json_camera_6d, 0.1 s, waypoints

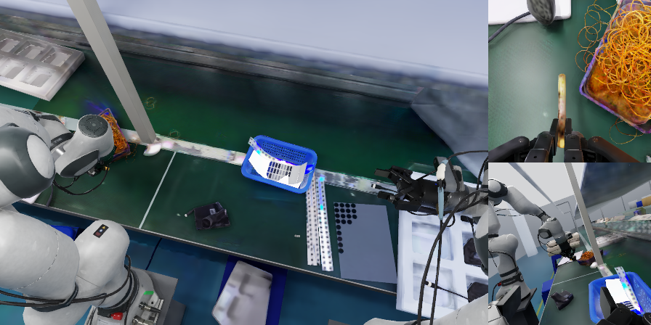R 372 56 884, -97 -21 11, 22 -64 74, 89. L -502 14 1119, -33 31 89, 45 -78 43, 11. Camera 1076, 0 -48 -88
{"right": {"position": [0.372, 0.056, 0.884], "rotation": [0.083, -0.742, -0.665, 0.220, -0.637, 0.739], "gripper": 0.089}, "left": {"position": [-0.502, 0.014, 1.119], "rotation": [-0.830, -0.545, -0.119, 0.450, -0.780, 0.434], "gripper": 0.011}}

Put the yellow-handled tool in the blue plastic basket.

{"right": {"position": [0.372, 0.057, 0.884], "rotation": [0.086, -0.742, -0.665, 0.220, -0.636, 0.739], "gripper": 0.089}, "left": {"position": [-0.468, 0.007, 1.091], "rotation": [-0.787, -0.615, -0.057, 0.535, -0.725, 0.433], "gripper": 0.000}}
